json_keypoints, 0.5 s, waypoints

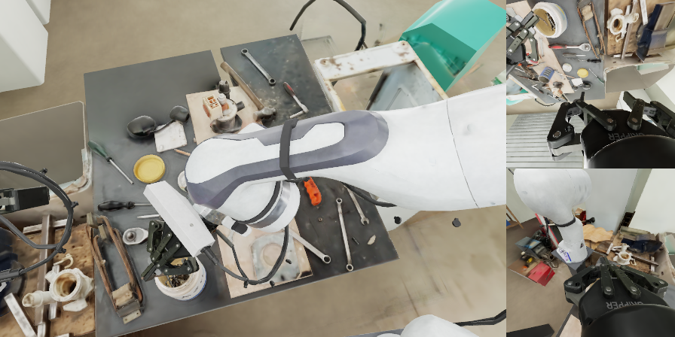R 234 187 238, -50 71 -49, 82 58 0, 4. L 348 358 382, 47 -1 -88, 0 100 0, 88. Camera 117 8 843, 46 -6 -89, -12 -99 0
{"right": {"points": [294.1, 102.4, 297.4, 224.1, 180.5, 238.1, 243.3, 194.1, 238.0]}, "left": {"points": [291.5, 358.3, 487.1, 348.7, 411.8, 381.3, 348.2, 303.4, 381.7]}}

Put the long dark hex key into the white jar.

{"right": {"points": [301.9, 92.4, 248.2, 233.4, 170.9, 187.8, 249.7, 182.6, 187.8]}, "left": {"points": [291.5, 358.3, 487.2, 348.7, 411.8, 381.3, 348.2, 303.4, 381.8]}}
